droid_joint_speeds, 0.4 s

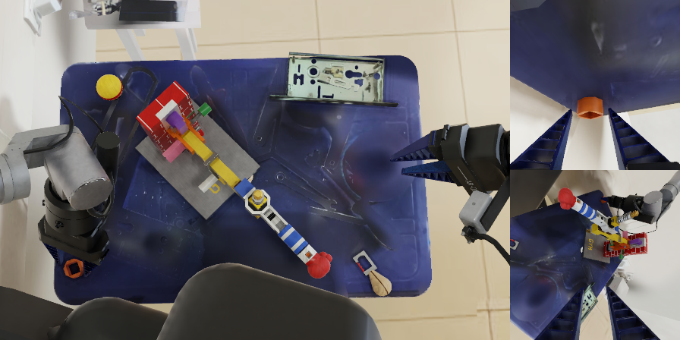R joints -48 -62 30 -83 -119 87 122, 359 -153 292, -25 73 -64, 24 68 69, 32. L joints -28 65 -64 -102 73 81 53, 85 321 19, -50 6 -87, -11 -99 0, 49. Camera 138 -1 1166, 18 5 -98, 28 -96 0

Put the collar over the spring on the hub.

[0.00, 0.00, 0.00, 0.00, 0.00, 0.00, 0.00, 0.69, 0.01, 0.01, 0.00, 0.00, 0.01, -0.02, 0.02, 0.93]
